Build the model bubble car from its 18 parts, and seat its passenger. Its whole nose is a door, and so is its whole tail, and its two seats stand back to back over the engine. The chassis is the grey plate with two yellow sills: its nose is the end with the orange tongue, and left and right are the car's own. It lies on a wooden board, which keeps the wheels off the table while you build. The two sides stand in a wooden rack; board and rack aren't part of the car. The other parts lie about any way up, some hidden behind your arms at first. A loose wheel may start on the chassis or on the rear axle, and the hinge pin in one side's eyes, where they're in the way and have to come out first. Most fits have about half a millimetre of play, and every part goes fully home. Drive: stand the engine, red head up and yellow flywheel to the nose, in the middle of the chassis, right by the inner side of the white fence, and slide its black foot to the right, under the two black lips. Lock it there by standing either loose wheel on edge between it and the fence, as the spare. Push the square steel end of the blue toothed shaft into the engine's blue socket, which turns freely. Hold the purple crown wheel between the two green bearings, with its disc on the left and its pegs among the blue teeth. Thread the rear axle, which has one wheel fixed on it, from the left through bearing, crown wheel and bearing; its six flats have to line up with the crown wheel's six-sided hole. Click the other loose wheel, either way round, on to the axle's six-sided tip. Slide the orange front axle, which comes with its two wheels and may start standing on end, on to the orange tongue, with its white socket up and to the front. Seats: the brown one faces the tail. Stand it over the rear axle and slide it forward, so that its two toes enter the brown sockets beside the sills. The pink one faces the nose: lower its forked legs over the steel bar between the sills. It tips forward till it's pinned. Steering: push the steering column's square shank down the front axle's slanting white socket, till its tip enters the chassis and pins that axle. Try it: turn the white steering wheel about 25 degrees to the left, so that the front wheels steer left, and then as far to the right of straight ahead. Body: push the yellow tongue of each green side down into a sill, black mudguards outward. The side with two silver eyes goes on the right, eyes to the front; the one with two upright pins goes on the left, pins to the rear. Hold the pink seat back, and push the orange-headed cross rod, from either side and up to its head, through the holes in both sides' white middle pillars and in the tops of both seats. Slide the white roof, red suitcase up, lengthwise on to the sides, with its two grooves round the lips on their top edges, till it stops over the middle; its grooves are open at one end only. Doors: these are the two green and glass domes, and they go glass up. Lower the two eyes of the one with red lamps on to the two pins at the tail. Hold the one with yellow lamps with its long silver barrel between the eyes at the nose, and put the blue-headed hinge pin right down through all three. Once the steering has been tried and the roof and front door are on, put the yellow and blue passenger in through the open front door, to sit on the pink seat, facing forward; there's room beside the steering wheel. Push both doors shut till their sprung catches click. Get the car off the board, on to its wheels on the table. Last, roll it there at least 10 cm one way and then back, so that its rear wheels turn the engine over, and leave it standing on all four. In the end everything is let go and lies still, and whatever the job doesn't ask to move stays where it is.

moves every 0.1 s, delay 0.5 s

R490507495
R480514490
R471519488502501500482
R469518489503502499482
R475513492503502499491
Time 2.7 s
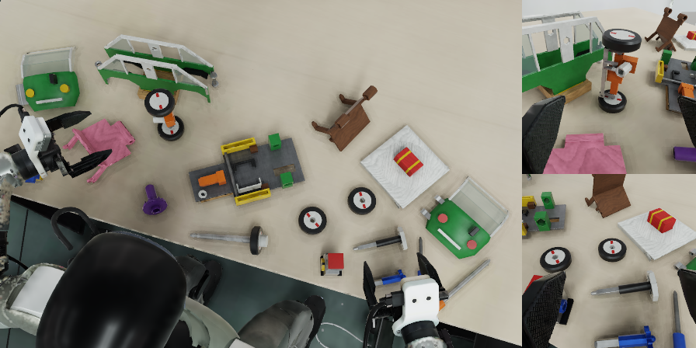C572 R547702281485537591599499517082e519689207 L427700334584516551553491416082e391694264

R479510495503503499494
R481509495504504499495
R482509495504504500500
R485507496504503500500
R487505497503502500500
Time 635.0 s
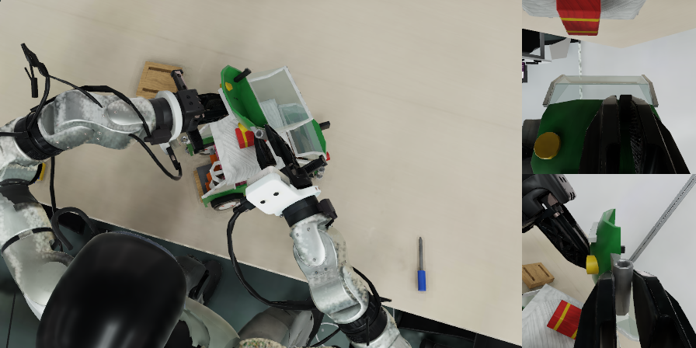C572 R495659319458498591578448535013e537681244 L486671334579549537459498591008e409659306

L500500500500500500514
L500500500500500500511
L500501500500500500507
L499503500
L499503500
L499502500
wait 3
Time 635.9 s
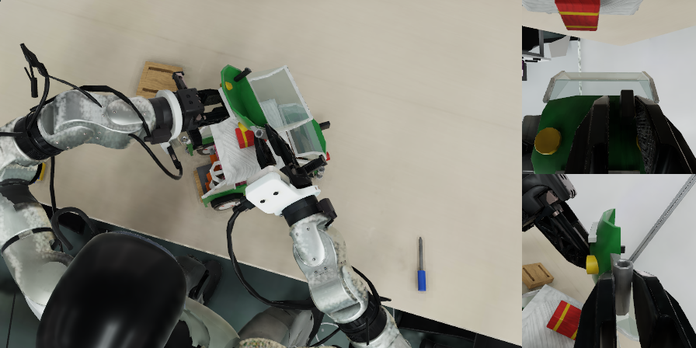C572 R495659319458498591578448535013e537681245 L486670334580548538458498591018e409659306

hold
L493497497
L488493495
L487492492
L493496492
L494496493
L494497495
L493497495
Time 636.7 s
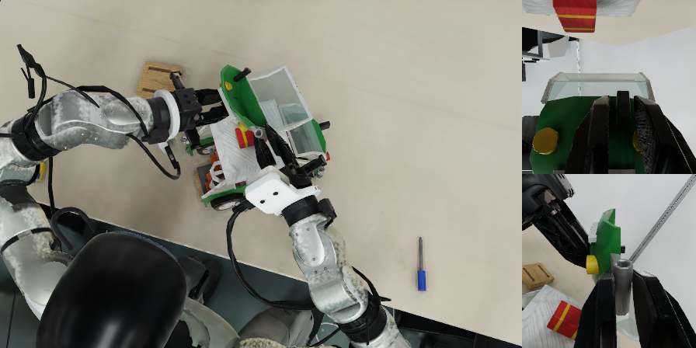C572 R495659319458498591578448535013e537681245 L484670334579548539458497590018e408659306

L494497495
L494497495
L494497495
L495498496
L498499497
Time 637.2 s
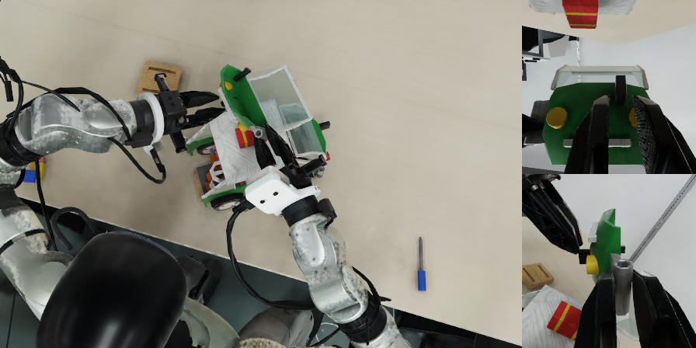C572 R495659319458498591578448535013e537681245 L480667332579547538458497591018e404657303

L500501498
hold
hold
hold
L490507504495497496500
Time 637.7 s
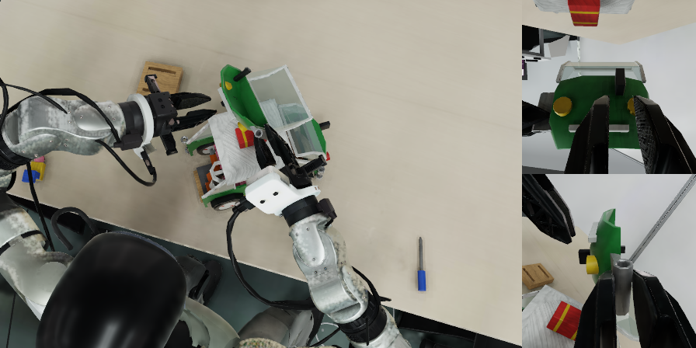C572 R495659319458498591578448535013e537681245 L478665330579548538458497591018e402656301

L480512508492494492500
L475512509492493488500
L477507508494494487500
L477505509495495487500
L477504510495495487500
L487500507498497491500
L489499507499497491500
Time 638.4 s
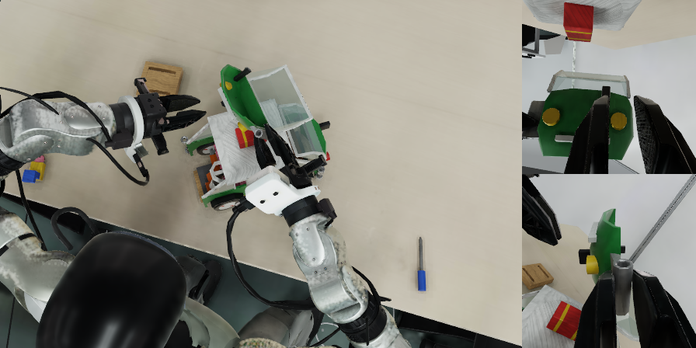C572 R495659319458498591578448535013e537681245 L472670332579548538453507588018e397657297

L487504506497497492500
L482509508495496493500
L488504507497497494500
L489504506497496495500
L489504505497496495500
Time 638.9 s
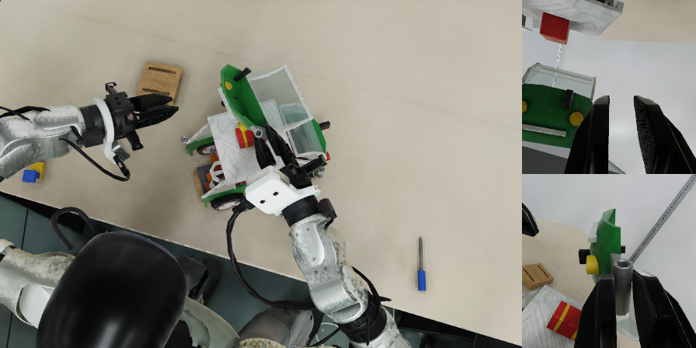C572 R495659319458498591578448535013e537681245 L462675336582539541448523582018e390654286

L489504505497496496500
L491504505497497496500
L491504505497497497500
L490505505497497497500
L490505504497497497500
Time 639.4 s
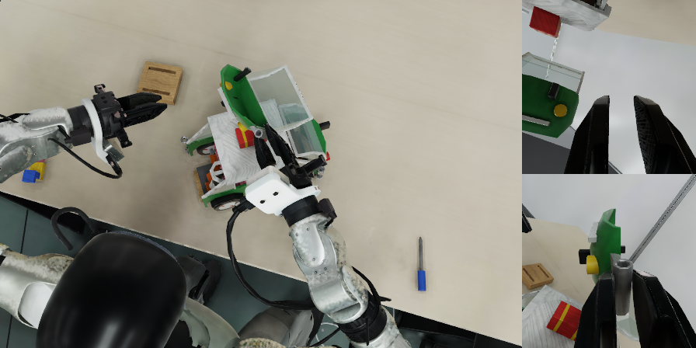C572 R495659319458498591578448535013e537681245 L457678337584534542447532578018e389651283

L493503504498497498500
L495502503
L497501502
L497501502
L497502501
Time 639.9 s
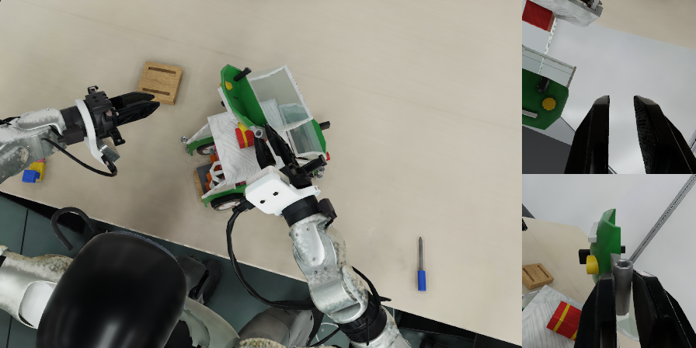C572 R495659319458498591578448535013e537681245 L454679339584531544447539575018e389650283

L497502501
L498501501
hold
hold
R499501499503498493490
R499503497507496486490
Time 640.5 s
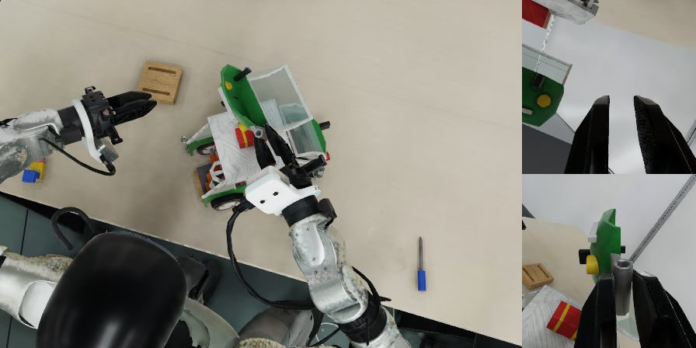C572 R495659319458498591578448535013e537681245 L453679339584531545446540574018e389650282

R499505497510495482490
R498506496510494481490
R497505496510494480490
R497506495510494480490
R497507495510495481490
R497508495510495481490
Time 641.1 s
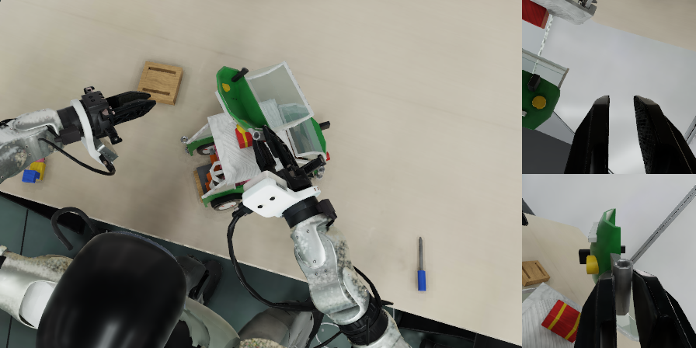C572 R494659318454497589571438534013e537680243 L452680340584531545446541573018e389649282

R497507495510494480490
R497508495510494480490
R498508495510495481490
R498509495509495481490
R498509495509495481490
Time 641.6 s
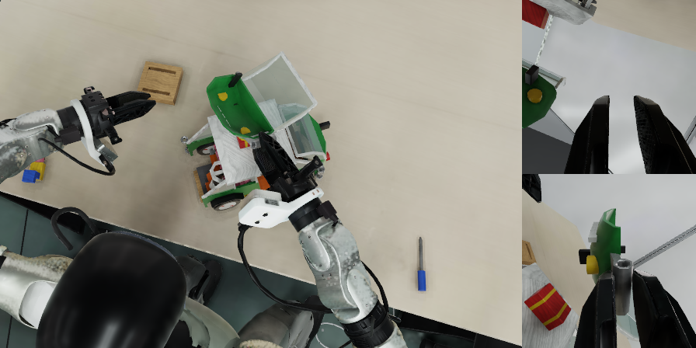C572 R493660316446497584547416527013e538679239 L452680340584531545446541573018e389649282

R498509494509495481490
R498508494510495482490
R498507495510495482490
R499506495510495482490
R499506495510495482490
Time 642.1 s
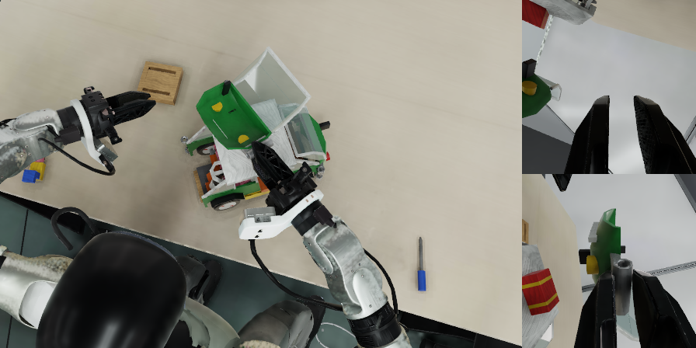C572 R492663314438501579516402514013e539677237 L452680340584531545446541573018e389649282

R499505495510495482490
R500504496510495482490
R500504496510496482490
R500504496511496482490
R500503496511496482490
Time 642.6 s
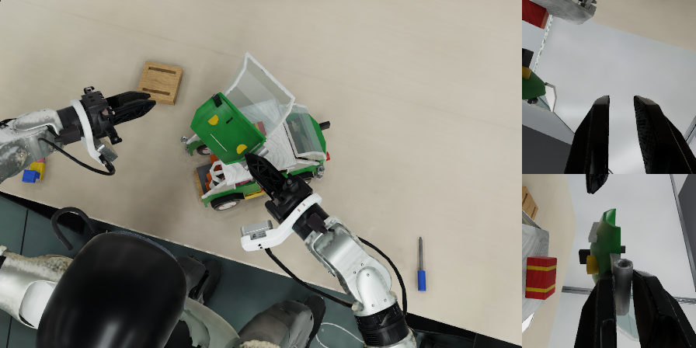C572 R490666311432508573486401498013e539674237 L452680340584531545446541573018e389649282

R499503495511495482490
R499503496511495482490
R499503495511495482490
R499503496511495482490
R499503496510495482490
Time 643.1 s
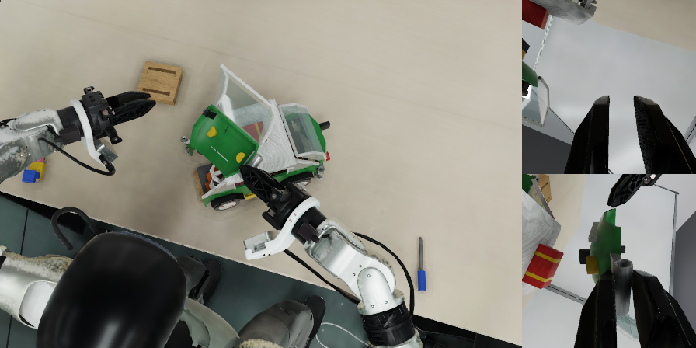C572 R489669308430517569458411480013e540672237 L452680340584531545446541573018e389649282

R499502496511495483490
R499503496511496483490
R499502497511496482490
R500502498511495482490
R500500499507497489490
